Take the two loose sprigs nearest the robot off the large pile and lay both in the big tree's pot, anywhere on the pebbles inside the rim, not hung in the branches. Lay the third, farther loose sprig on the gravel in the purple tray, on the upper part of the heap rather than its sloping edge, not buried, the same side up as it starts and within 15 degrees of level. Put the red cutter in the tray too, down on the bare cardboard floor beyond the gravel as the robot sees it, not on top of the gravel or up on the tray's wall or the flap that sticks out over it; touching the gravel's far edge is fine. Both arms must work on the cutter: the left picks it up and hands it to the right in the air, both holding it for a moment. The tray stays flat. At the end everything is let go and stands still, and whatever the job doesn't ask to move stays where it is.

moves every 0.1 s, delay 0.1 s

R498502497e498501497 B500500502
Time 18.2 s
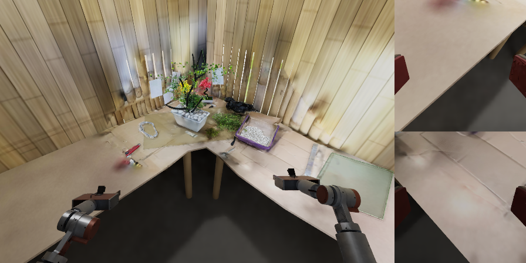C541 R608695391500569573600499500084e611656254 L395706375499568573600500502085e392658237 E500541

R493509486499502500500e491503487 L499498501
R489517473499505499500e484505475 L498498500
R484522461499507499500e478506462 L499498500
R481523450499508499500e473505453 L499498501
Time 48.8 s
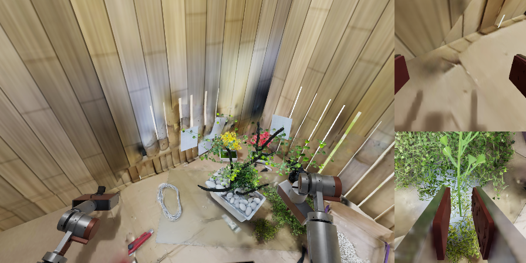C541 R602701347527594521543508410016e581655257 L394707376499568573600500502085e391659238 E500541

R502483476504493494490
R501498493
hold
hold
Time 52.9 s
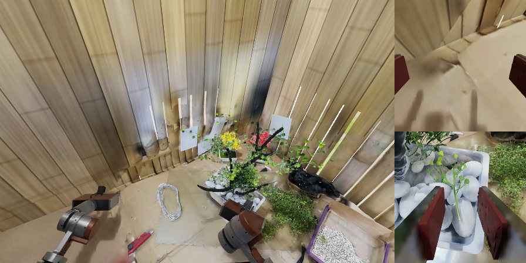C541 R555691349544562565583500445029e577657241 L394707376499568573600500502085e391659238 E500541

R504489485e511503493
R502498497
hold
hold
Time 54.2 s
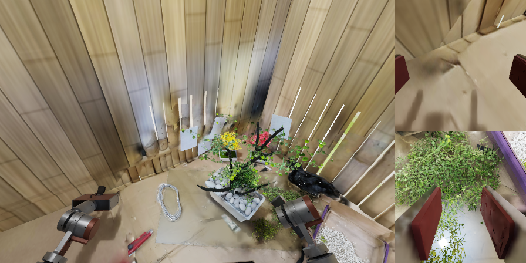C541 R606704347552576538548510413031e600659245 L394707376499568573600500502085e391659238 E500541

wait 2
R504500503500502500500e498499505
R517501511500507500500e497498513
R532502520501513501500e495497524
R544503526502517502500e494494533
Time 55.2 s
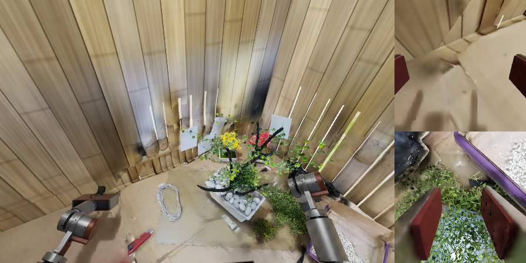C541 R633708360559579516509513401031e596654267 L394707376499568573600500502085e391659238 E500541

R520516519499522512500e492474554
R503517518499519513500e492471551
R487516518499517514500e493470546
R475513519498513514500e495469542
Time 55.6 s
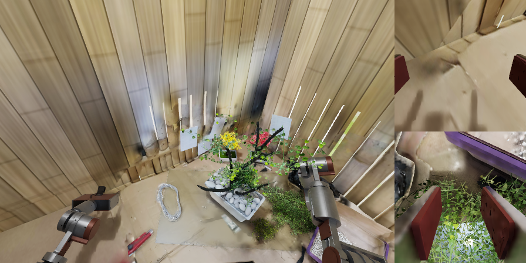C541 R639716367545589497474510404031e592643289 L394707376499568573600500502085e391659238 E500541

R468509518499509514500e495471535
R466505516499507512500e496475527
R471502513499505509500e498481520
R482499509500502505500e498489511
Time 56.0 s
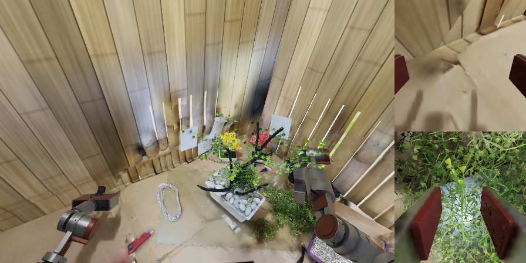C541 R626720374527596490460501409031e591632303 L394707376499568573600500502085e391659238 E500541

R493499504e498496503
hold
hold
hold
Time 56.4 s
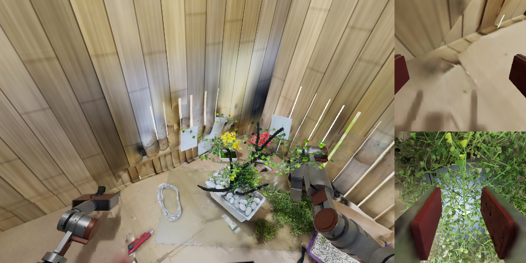C541 R623720376524596489459500409031e590630305 L394707376499568573600500502085e391659238 E500541

hold
R496502499500499500500
R492505498500497500500
R495508499
R499510500
R500507500
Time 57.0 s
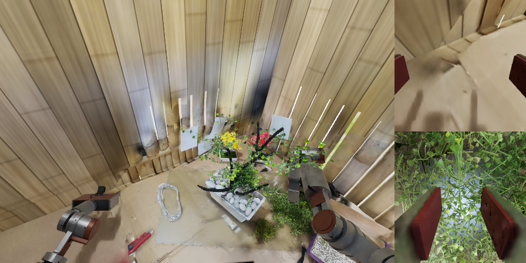C541 R621722375524597490461500408031e589630304 L394707376499568573600500502085e391659238 E500541

R501505500
R500503500500500500469
R500500500500500500469
R501500500500500500485
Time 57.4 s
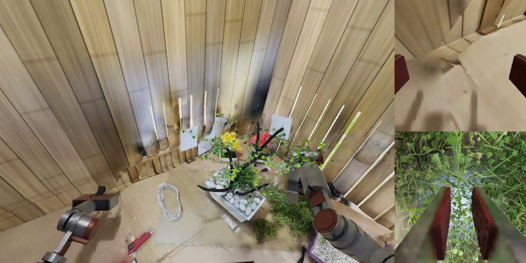C541 R620724376524597490461500408016e590630305 L394707376499568573600500502085e391659238 E500541

R500500500500500500485
R500500500500500500485
R500490500
R500479500
R506472483500492500490
R511468467500484500490
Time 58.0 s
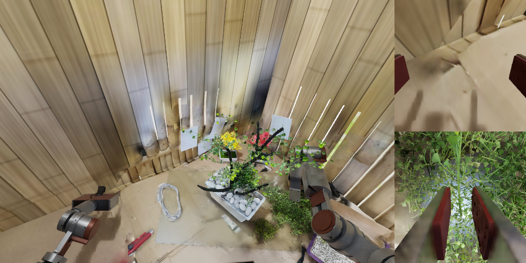C541 R622717375525597491464501407016e588632302 L394707375499568573600500502085e391659238 E500541

R510470460500484501490
R512469460500483500490
R513468460500483500490
R513468461500483500490
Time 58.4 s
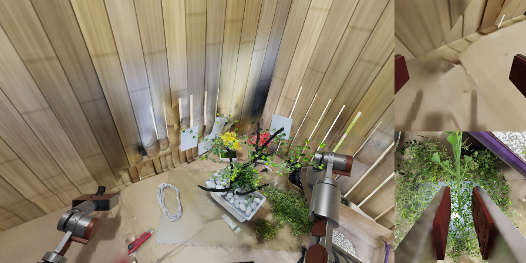C541 R628702359526597498490501400016e581643286 L394707376499568573600500502085e391659238 E500541

R507483478500491500490e509512480
R502498494e508504494
hold
hold
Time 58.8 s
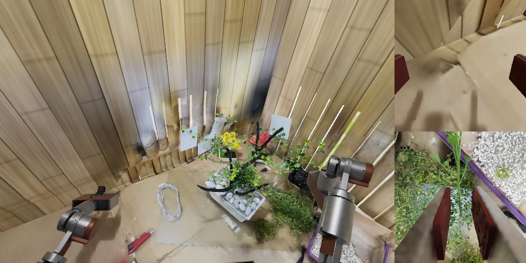C541 R630696351526597501502501400016e583648277 L394707376499568573600500502085e391659238 E500541

hold
R502508493500498501490e501504492
R507526475500491502490e502513470
R515542452499485502490e503521444
R522547433500482501490e505521426
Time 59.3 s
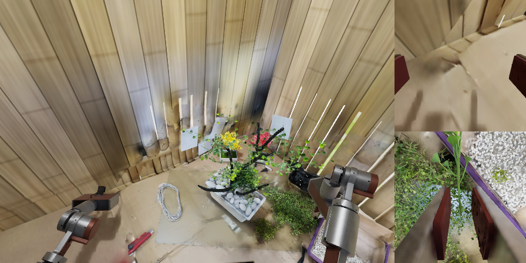C541 R632704344524597504512501401016e583651268 L394707376499568573600500502085e391659238 E500541

R526540428500482499490e504516420
R525528435500486497490e504508431
R517515457500491498490e503503455
R507505482499497499490e502500483
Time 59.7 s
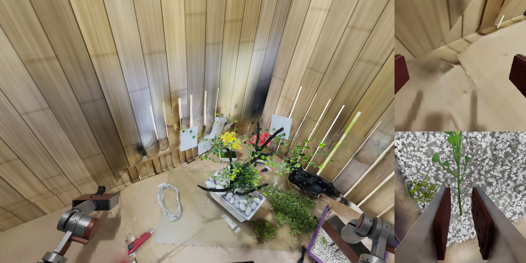C541 R643719315524597510537500407016e585657240 L394707376499568573600500501085e391659238 E500541

R502500497
hold
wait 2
R500506500
R500512500
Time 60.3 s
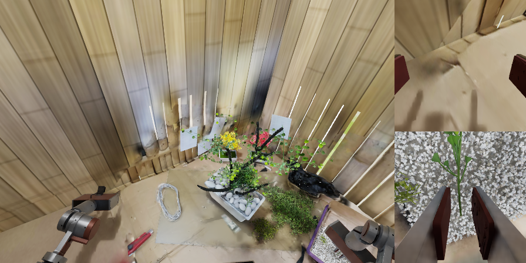C541 R643719315524596510537500407016e586657237 L394707376499568573600500502085e391659238 E500541

R500514501
R499511501
R499511500
R500513500
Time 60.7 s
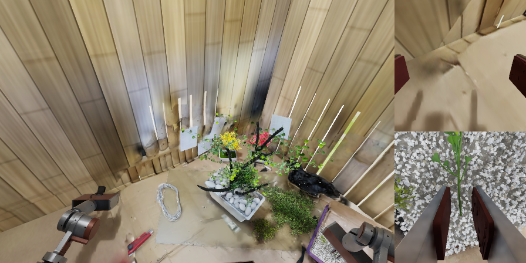C541 R643725315525596510537500407016e586657236 L394707376499568573600500502085e391659238 E500541

R500509500
R500506500
R500506500e505501496
R500503500500499501514e505501497
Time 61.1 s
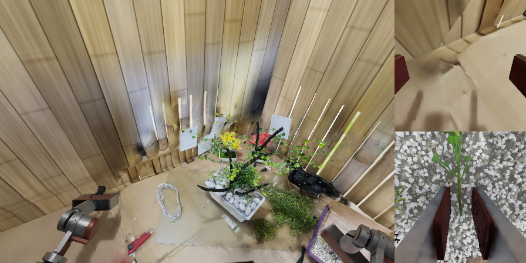C541 R643728315524596510537500407016e586657236 L394707376499568573600500502085e391659238 E500541

R500500500500499500512
hold
hold
hold
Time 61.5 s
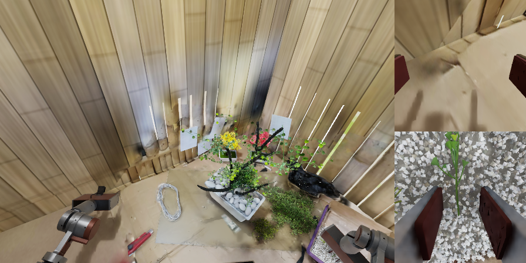C541 R644728315524596510538500407029e587657235 L394707376499568573600500502085e391659238 E500541

hold
R500488500500500500505
R500476500500500500505
R500463505501492499530
R501452510503484497529
R501450510503483496510
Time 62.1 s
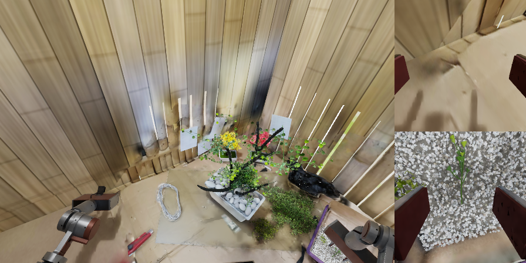C541 R643716317524596514546501411057e589658235 L394707376499568573600500502085e391659238 E500541

R501450509502483497500
R501450510503483497500
R501450511503483496500
R501472506501491498500
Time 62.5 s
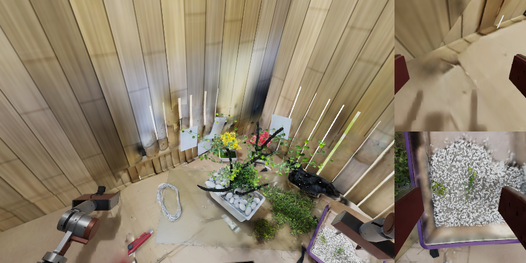C541 R643694321524594524568501427062e596658235 L394707376499568573600500502085e391659238 E500541

R501494502
R500499500e505500498
Re504500497
hold
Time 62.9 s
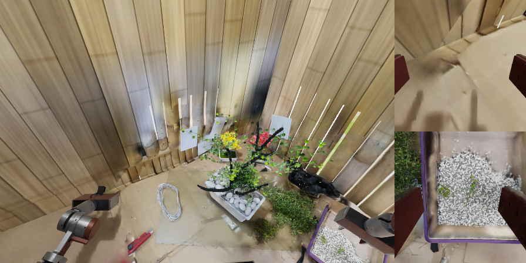C541 R644689322524594526571501430062e600658236 L394707376499568573600500502085e391659238 E500541

hold
hold
L508503500499501499500e501500503
L530511502494505497500e502500513
L557520501488510496500e502499528
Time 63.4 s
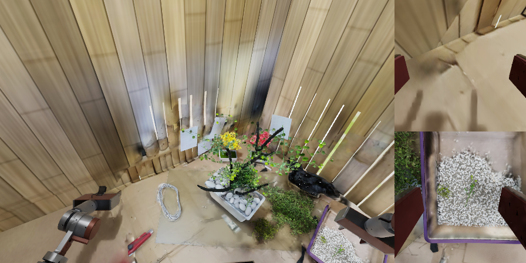C541 R644689322524593526572501430062e601658236 L399709376503571571600498499085e391659242 E500541

L579524497484514496500e503497539
L592525488480518497500e505494548
L594523475477522500500e507490556
L584519462475525505500e508486560
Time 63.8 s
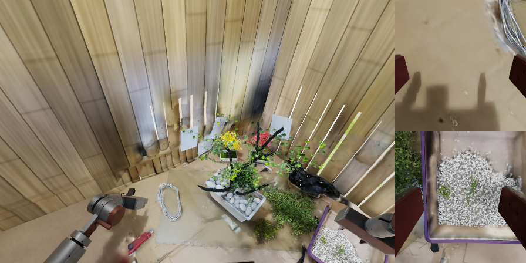C541 R644689322524594526571501430062e601658236 L432720371519586548597491478085e392657257 E500541

L564513453474527510500e509480562
L539506449475527515500e510476560
L513499451478525519500e510473556
L490493458480522522500e509472550
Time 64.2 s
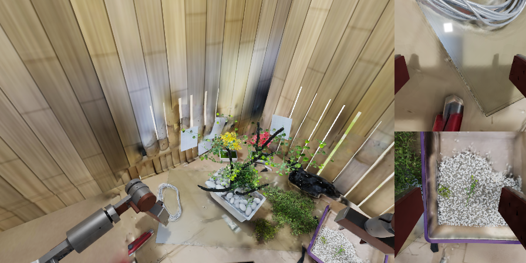C541 R644689322524594526571501430062e601658236 L455725349512599503583492445085e396648282 E500541

L476487468483518522500e509472543
L471483479487514519500e507476534
L473484488491510515500e506481524
L483489494495506509500e504489514
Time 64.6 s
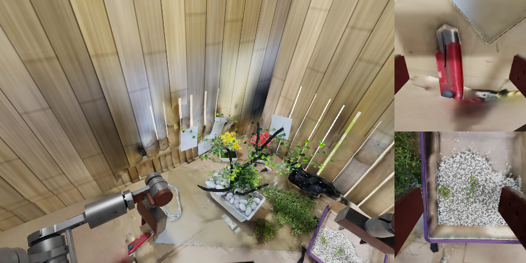C541 R644689322524594526571501430062e601658236 L444719336477595479567499426085e399638299 E500541

L494496498498502504500e502495505
hold
hold
hold
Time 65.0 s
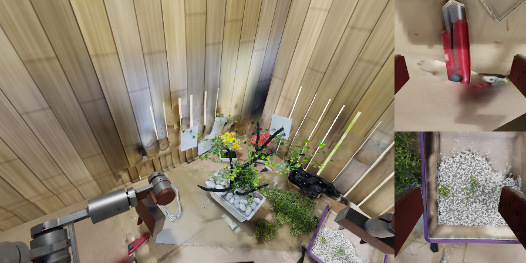C541 R644689322524594526571501430062e601658236 L443718335473594477565500424085e400636302 E500541

hold
L500506500500500500475
L499512500500499499475
L498513500500499499491e508511487
L499508500e511512485
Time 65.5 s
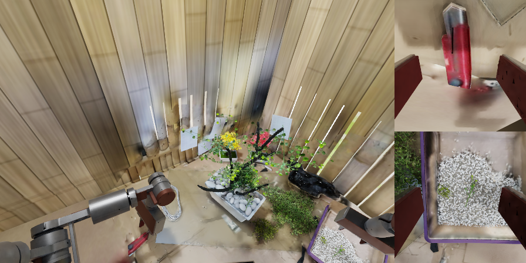C541 R644689322524594526571501430062e601658236 L442721336474594478566500425062e401636301 E500541

L500509498
L499512500
L499513500e509506492
L499508500e509507490
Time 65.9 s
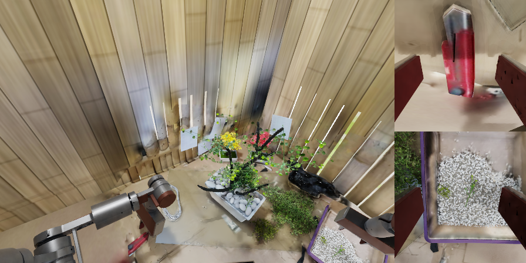C541 R644689322524594526571501430062e601658236 L442726336474594478566500425060e404639297 E500541

L499508498
L497511497
L498509497500500500492
L499506498500500500492
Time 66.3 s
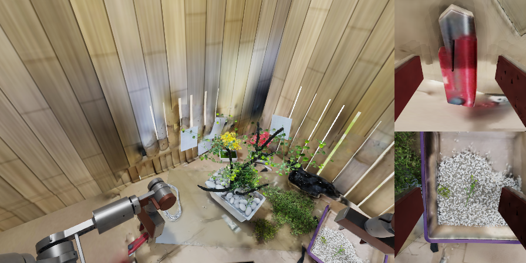C541 R644689322524594526571501430062e601658236 L441729335475594477566500425058e406641295 E500541

L499503499500500500460
L499501500500500500460e504503496
L500500500500500500466e504502496
L501500499500500500468
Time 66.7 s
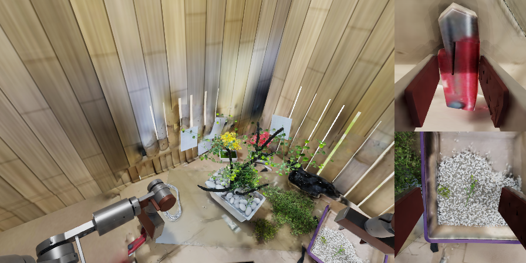C541 R644689322524594526571501430062e601658236 L441730335475594477566500425032e406642294 E500541

L500500500500500500468
L500500500500500500468
L500489500
L500478500
L508466493500492500490
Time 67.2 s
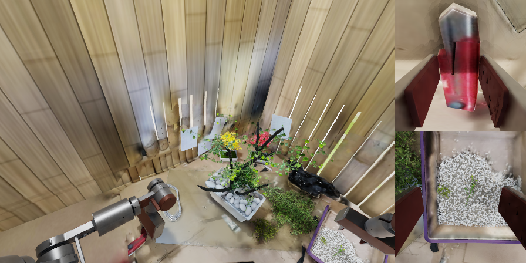C541 R644689322524594526571501430062e601658236 L441727335475594477566500425032e406642293 E500541

L517457487500484500490
L520455485500482500490
L520454484500482500490
L512474491500491500490
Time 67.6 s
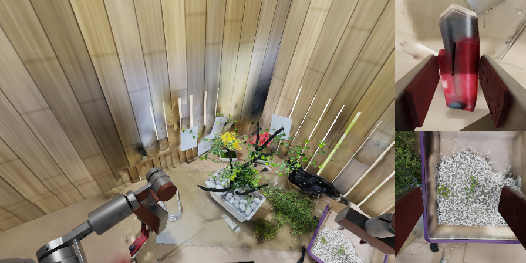C541 R644689322524594526571501430062e601658236 L447709330480594473582501443033e408643291 E500541

L503495498
hold
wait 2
L501500500500499500490e500500500
L504501500501495500490e501500499
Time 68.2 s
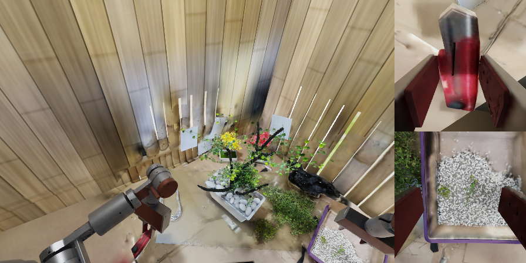C541 R644689322524594526571501430062e601658236 L450705328482594472585500447033e410644290 E500541

L507501500502491499490e501501498
L510502500502487499490e501502497
L513503500502483499490e502502497
L515502500502480499490e501502496
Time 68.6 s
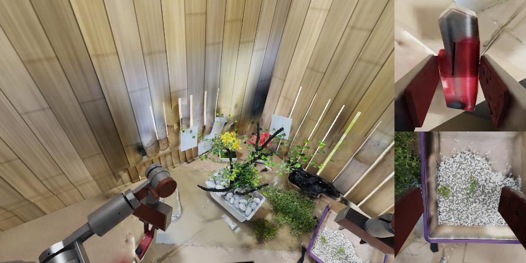C541 R644689322524594526571501430062e601658236 L453706328487595472592502462033e410644289 E500541

L517502499502477499490e502503495
L519502500502475499490e502503494
L519502501501475499490e502503494
L520501501501474498490e502503494
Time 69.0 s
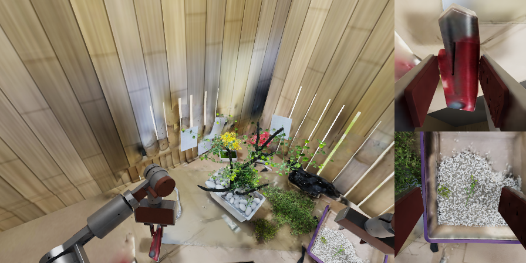C541 R644689322524594526571501430062e601658236 L460707328498596472600502498032e411645288 E500541

L520500501500473498490e501503493
L519500501499474499490e502503494
L518499501498475499490e503503495
L517499501497476498490e502503495
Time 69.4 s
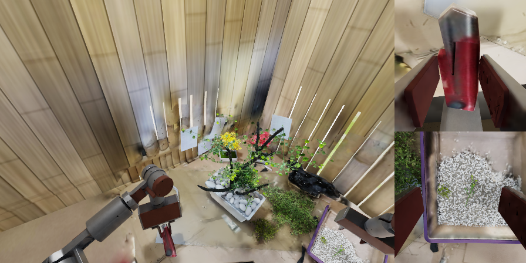C541 R644689322524594526571501430062e601658236 L469707329511596474592500538032e412647285 E500541

L515499501497479498490e502502495
L513498502498482499490e502502496
L511498502498485499490e501501497
L507499501498489499490e501501497
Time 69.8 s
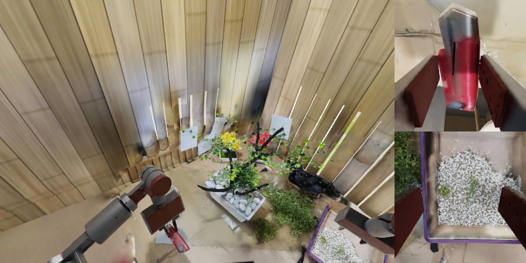C541 R644689322524594526571501430062e601658236 L475706330521595476576500565032e412648283 E500541

L504499500499494500490e501501498
Le500500500
hold
hold
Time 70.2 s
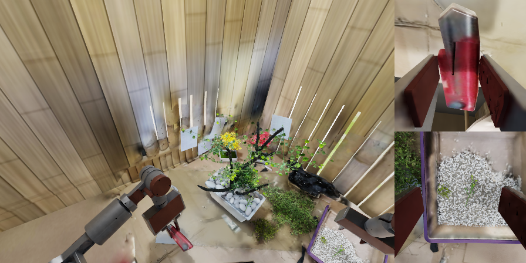C541 R644689322524594526571501430062e601658236 L477706330523594476571501570032e413648283 E500541

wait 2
R496501503500499500500e499500499
R484503510501495501500e496500501
R466505519501490502500e493500503
R449507526501486503500e490500506
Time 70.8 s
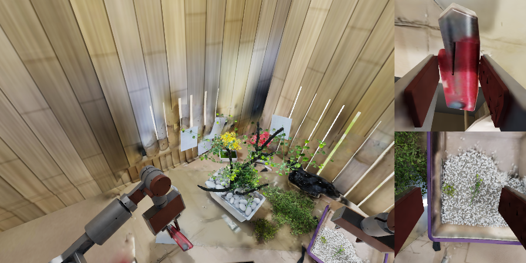C541 R639690325522594527575502434062e600658236 L477706330523594476571501570032e413648283 E500541

R434507531501483503500e488500508
R420507533501479503500e486500510
R408506531502476504500e484500511
R398504526503475504500e483500511
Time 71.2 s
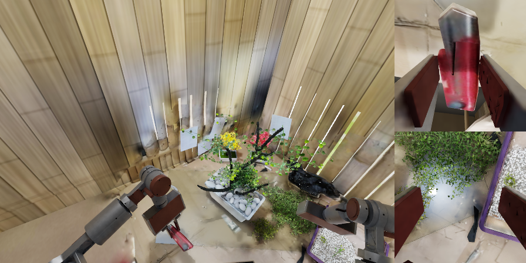C541 R608693338509594533590506458062e595659240 L477706330523594476571501570032e413648283 E500541

R391501520503473503500e483499512
R387500512503471502500e483499514
R387499502503470501500e483498514
R391499492503471500500e484498514
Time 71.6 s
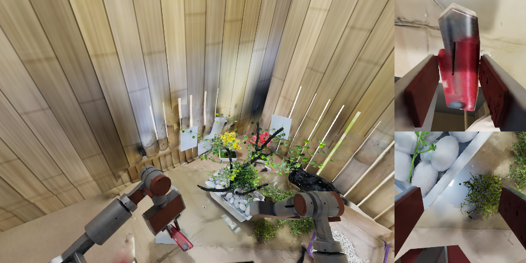C541 R554695344488592536599511505062e587658246 L477706330523594476571501570032e413648283 E500541

R397500483504472500500e486498513
R406500477504473499500e487497512
R417502472504475497500e487497513
R428503470504477497500e489497512
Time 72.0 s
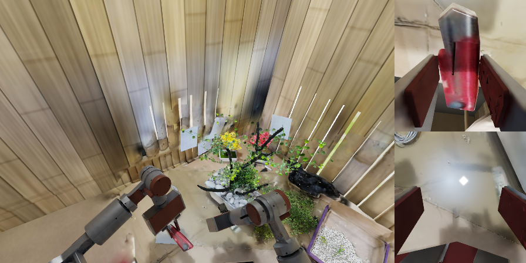C541 R513696334475591533589508544062e581657251 L477706330523594476571501570032e413648283 E500541

R441505470503479497500e491497511
R453506472503482497500e493497509
R465506477503486497500e495498507
R476504483502490498500e496498505
